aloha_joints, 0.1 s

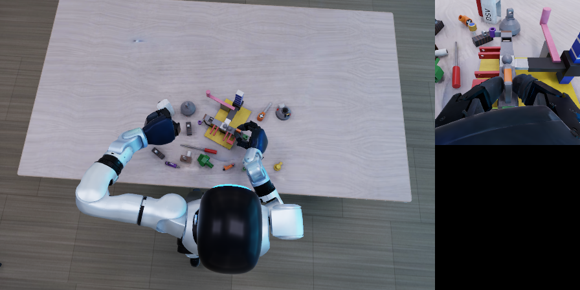R joints -16 -5 25 -14 -10 51 -34, 299 -39 69, 40 77 -50, 89 -46 0, 8, tips -15 84 124, -14 98 123, -51 51 53. L joints -70 103 -85 -15 67 -5 43, 295 213 187, 71 17 -68, 4 -98 -20, 26, tips 2 66 126, 3 98 132, 43 43 56. Camera 31 27 996, 23 1 -97, 3 -100 0
[-1.230, 1.791, -1.479, -0.257, 1.173, -0.081, 0.753, 0.28, 0.002, 0.066, 0.126, 0.003, 0.098, 0.132, 0.043, 0.043, 0.056, -0.281, -0.086, 0.435, -0.238, -0.181, 0.897, -0.586, 0.08, -0.015, 0.084, 0.124, -0.014, 0.098, 0.123, -0.051, 0.051, 0.053]

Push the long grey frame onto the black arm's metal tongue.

[-1.230, 1.791, -1.479, -0.257, 1.173, -0.081, 0.753, 0.34, 0.002, 0.067, 0.126, 0.003, 0.098, 0.131, 0.043, 0.043, 0.056, -0.282, -0.086, 0.434, -0.236, -0.181, 0.897, -0.585, 0.00, -0.015, 0.084, 0.124, -0.014, 0.098, 0.123, -0.051, 0.051, 0.053]
